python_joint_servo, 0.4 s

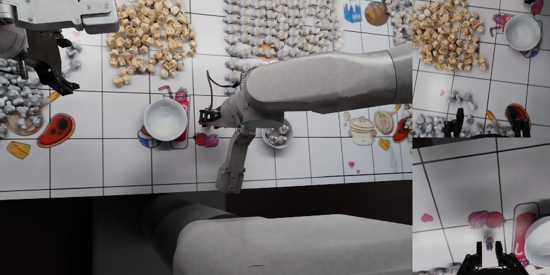R joints 85 16 -121 -106 -10 11 59, 260 -25 36, 0 0 -100, 11 99 0, 21. L joints -56 81 70 -111 -28 29 -59, 339 264 137, 8 -42 -90, -98 -19 0, 69. Camera 149 199 707, 11 -30 -95, -2 -95 30
right.servo_j([1.482, 0.273, -2.106, -1.849, -0.168, 0.191, 1.026])
right.gripper.move(0.021)
left.servo_j([-0.972, 1.421, 1.225, -1.937, -0.483, 0.514, -1.038])
left.gripper.move(0.069)

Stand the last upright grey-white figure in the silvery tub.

right.servo_j([1.480, 0.273, -2.106, -1.849, -0.168, 0.196, 1.026])
right.gripper.move(0.002)
left.gripper.move(0.070)
